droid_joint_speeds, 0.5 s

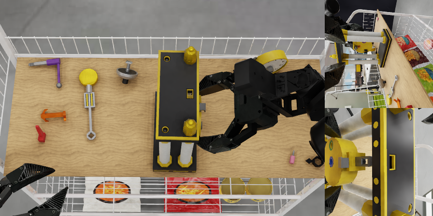R joints -57 -27 68 -58 -29 10 60, 563 -18 110, 2 78 -62, 100 -3 0, 82. L joints 15 9 22 -130 174 -36 73, 424 207 185, 60 -72 -34, 77 64 0, 36. Camera 238 30 1025, 35 0 -94, 1 -100 0

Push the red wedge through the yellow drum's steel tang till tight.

[-0.01, -0.01, 0.00, -0.04, -0.01, 0.03, 0.00, 0.57, 0.00, 0.00, 0.00, 0.00, 0.00, 0.00, 0.00, 0.62]
